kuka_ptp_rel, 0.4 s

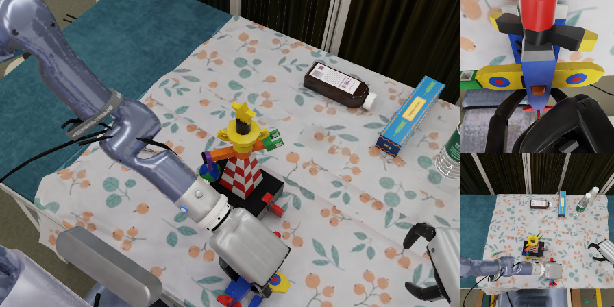R joints -4 -73 63 -80 4 -40 -110, 369 -318 170, -9 64 -77, 84 46 28, 46, tips -37 61 130, -37 127 137, -33 84 80, -50 84 71, -68 90 65. L joints -84 -97 -7 -78 109 28 -5, 250 -117 56, -51 -4 -86, 0 -100 5, 23, tips 46 68 128, 50 115 135, 39 83 79, 54 84 68, 70 91 59. Camera 9 -247 822, 48 32 -82, 55 -83 0

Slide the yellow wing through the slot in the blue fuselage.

R: GRIP(53.1)
L: PTP_REL {A1 0.26, A2 -1.65, A3 0.83, A4 2.16, A5 0.65, A6 1.00, A7 -0.44}
L: GRIP(0.0)
